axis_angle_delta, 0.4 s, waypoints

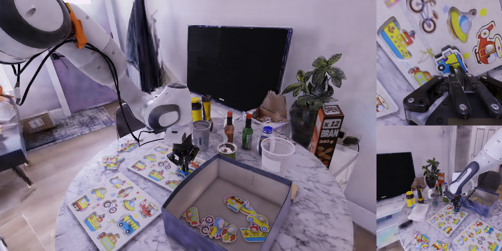R 633 44 39, 0 0 -100, 91 -42 0, 11. Camera 147 -421 599, 66 58 -48, 64 -77 -6

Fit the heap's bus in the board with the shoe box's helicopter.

position: 0.1 0.2 -1.3; rotation: 0.84 0.39 -0.38 0.2; gripper: 0.0
